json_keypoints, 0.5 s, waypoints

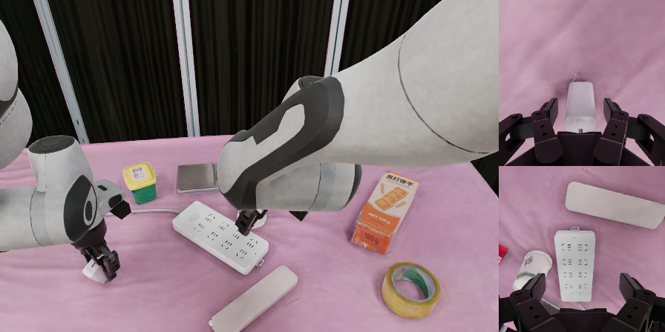R 434 -7 179, 19 25 -95, -80 60 0, 85. L 423 327 35, -1 0 -100, -60 -80 1, 55. Camera -94 11 753, 76 0 -65, 0 -100 0
{"right": {"points": [412.0, -36.9, 293.1, 476.3, -38.7, 179.1, 392.5, 24.1, 178.9]}, "left": {"points": [423.9, 327.4, 154.9, 400.1, 297.2, 35.2, 445.4, 356.9, 34.6]}}

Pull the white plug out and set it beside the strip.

{"right": {"points": [413.4, -35.6, 291.1, 477.4, -37.2, 176.8, 392.7, 24.8, 176.7]}, "left": {"points": [423.4, 325.3, 162.1, 399.9, 296.7, 42.0, 445.3, 356.4, 42.3]}}
